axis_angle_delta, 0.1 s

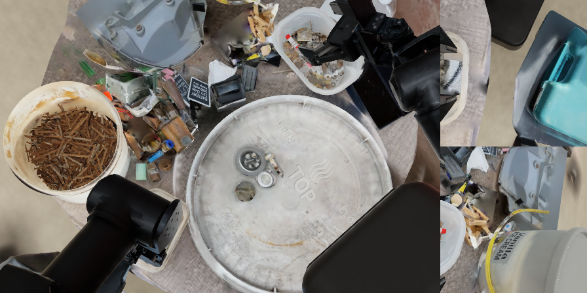R 449 -340 167, 76 21 -62, 26 -97 -1, 107. L 329 194 45, -10 15 -98, 91 41 -3, 49. Camera 187 114 1202, 18 -15 -97, -64 -77 0

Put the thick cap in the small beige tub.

left position: 0.0 -2.8 2.4; rotation: -0.69 -0.73 0.00 2.4
